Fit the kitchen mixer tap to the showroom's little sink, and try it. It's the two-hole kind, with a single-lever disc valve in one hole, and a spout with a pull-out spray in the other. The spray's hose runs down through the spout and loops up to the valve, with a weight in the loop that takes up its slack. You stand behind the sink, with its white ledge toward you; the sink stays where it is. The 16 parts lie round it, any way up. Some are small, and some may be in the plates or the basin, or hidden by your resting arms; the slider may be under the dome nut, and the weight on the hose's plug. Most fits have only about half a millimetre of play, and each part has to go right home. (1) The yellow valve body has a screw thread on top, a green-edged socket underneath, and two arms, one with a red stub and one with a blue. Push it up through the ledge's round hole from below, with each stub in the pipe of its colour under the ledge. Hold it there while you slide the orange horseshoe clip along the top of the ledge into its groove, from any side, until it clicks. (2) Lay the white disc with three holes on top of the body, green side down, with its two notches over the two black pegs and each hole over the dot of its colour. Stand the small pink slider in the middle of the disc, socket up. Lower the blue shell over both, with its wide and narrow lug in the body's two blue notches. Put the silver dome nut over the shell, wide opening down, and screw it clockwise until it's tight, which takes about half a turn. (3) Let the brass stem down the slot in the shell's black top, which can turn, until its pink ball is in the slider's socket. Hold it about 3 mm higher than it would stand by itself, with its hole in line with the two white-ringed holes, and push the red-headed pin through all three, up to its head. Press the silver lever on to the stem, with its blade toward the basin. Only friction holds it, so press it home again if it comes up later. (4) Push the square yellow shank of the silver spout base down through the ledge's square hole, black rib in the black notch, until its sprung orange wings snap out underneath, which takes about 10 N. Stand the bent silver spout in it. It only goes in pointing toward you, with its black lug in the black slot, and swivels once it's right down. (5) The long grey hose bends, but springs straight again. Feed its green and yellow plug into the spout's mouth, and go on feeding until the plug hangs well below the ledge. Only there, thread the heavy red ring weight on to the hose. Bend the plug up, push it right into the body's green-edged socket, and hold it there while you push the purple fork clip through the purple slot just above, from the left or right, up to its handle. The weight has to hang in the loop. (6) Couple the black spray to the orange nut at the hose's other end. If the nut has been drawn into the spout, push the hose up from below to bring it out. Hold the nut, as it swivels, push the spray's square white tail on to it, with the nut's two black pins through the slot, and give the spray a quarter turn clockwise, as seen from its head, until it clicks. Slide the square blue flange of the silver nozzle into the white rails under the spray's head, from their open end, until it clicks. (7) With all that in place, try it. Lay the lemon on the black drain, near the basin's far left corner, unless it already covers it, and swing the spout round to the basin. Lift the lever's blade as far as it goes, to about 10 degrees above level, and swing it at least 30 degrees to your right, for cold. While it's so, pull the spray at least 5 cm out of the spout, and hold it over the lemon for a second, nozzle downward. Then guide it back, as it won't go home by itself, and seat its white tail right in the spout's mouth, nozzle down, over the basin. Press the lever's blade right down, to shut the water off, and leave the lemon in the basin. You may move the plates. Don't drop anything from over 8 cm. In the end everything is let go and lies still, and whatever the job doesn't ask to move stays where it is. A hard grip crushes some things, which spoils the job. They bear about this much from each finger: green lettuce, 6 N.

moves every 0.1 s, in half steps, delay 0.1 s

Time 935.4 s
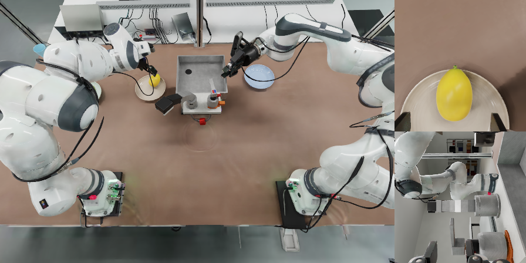C570 R526646369425501434498600504032e666623336 L427704419511597521588500452085e410585302

R502498497 L497500498
R502498497 L498512499
R502498497 L501526503496502502500
R501498498 L502552508492504505500
L507572516490506508500
L505562519493506508500
L504562524494506506500
